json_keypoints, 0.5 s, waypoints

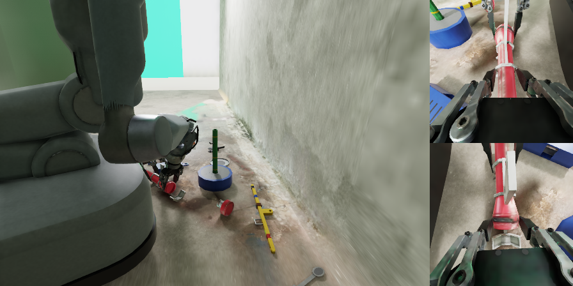R 167 62 39, -8 35 -93, 96 27 2, 53. L 138 169 40, 20 -74 -64, -97 -26 0, 44. Camera -104 -749 558, 49 79 -36, 85 -52 0
{"right": {"points": [176.2, 20.0, 151.5, 131.8, 52.1, 38.6, 202.5, 71.7, 40.3]}, "left": {"points": [114.0, 257.8, 117.0, 107.2, 161.0, 39.7, 168.8, 177.6, 39.7]}}

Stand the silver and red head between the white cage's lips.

{"right": {"points": [176.3, 20.9, 153.4, 124.6, 51.1, 40.3, 210.1, 75.0, 42.5]}, "left": {"points": [113.7, 257.1, 118.2, 98.1, 158.0, 40.5, 177.4, 179.5, 40.6]}}
